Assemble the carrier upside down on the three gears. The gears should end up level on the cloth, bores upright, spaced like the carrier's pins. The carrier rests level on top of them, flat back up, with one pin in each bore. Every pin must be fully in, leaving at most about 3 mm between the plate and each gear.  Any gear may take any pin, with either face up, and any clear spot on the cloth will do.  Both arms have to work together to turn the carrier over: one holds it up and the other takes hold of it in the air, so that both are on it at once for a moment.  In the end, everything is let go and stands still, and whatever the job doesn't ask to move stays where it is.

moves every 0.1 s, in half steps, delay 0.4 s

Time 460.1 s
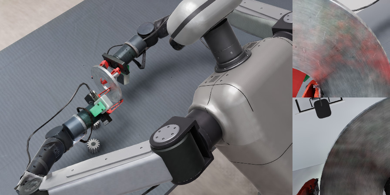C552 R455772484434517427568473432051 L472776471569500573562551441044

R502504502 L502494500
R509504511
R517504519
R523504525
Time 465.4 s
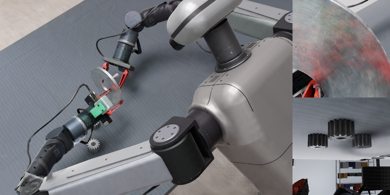C552 R464792494466557425591499458059 L473776470569500572562551440044

L531490478511528523490
L530494474510530527490
L528500470510532531490
L524510465508534535490
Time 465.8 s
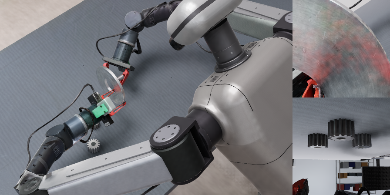C552 R464792494466557425591499458059 L476775468575502566553557437044

L516518465506536538490
L506526464504536540490
L492532465503534544490
L478538469501532550490
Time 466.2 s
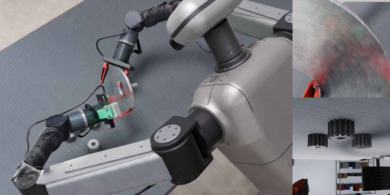C552 R464792494466557425591499458059 L483775461587514547525569433044

L463540474501530552490
L447538481501526554490
L435536486499522556490
L422530493499518556490
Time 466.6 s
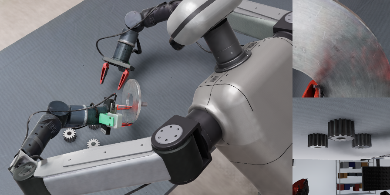C552 R464792494466557425591499458059 L484782452588541522483572433044

L414522503499514556490
L407514511501508554490
L405504515503506554490
L407496517503504550490
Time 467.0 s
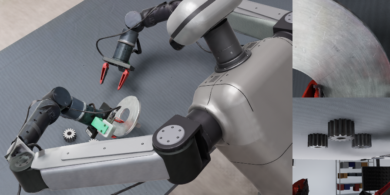C552 R464792494466557425591499458059 L472790445568573504443556439044

L413488519503500546490
L419484521506498540490
L431482520506498534490
L443482519504496528490
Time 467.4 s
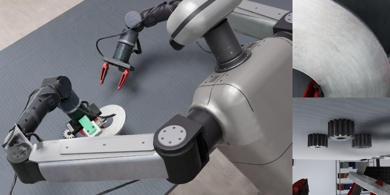C552 R464792494466557425591499458059 L453793445534594497421527445044

L457484518505496520490
L473490514505498512490
L485494511506498506490
L494498508
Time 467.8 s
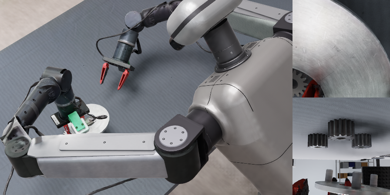C552 R464792494466557425591499458059 L438790447507600497416505446044

L494498508
L492498508
L492498508
L494500506
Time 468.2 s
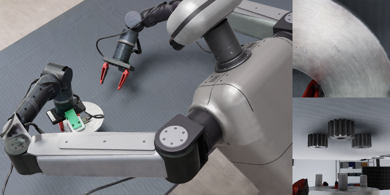C552 R464792494466557425591499458059 L435789448500600498416499446044

L496500504
hold
hold
hold
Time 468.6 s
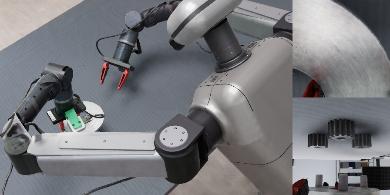C552 R464792494466557425591499458059 L435789449500600499416500446044

L500510502
L500520502
L502528500
L502528496
L504524500502502500490
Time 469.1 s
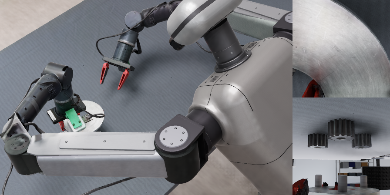C552 R464792494466557425591499458059 L435789449500600500416500446044

L506522500
L504518498
L502516498
L502516500
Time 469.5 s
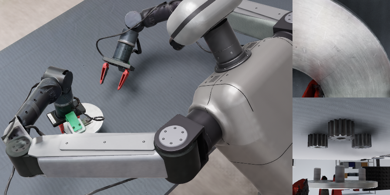C552 R464792494466557425591499458059 L434792449500600500417500445044

L504516500
L506516500
L504514500
L504512500
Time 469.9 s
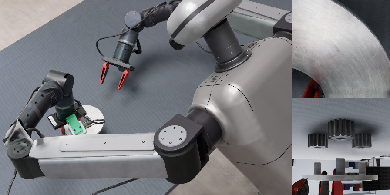C552 R464792494466557425591499458059 L434795449499600501417500445044

L504512500502502498490
L504512500
L502510498
L502510498
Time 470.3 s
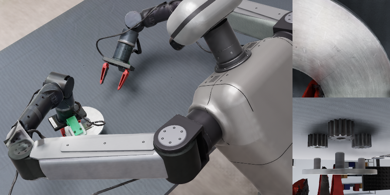C552 R464792494466557425591499458059 L434797449499600501417500445044

L502510498
L502510498
L502510498
L502508498
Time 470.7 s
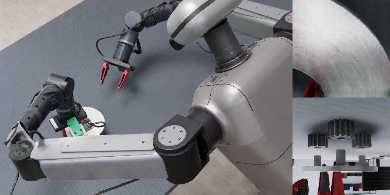C552 R464792494466557425591499458059 L435799450500600502416501445044

L504508498
L504510498
L502510500
L502510500
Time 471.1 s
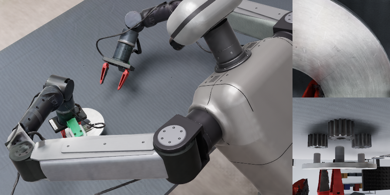C552 R464792494466557425591499458059 L434800450500600502416501445044

L504508500
L506508500
L506506500
L506504500
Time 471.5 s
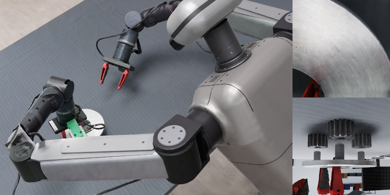C552 R464792494466557425591499458059 L434801449500600502416501445044

L504504500
L502504500
L504502500
hold
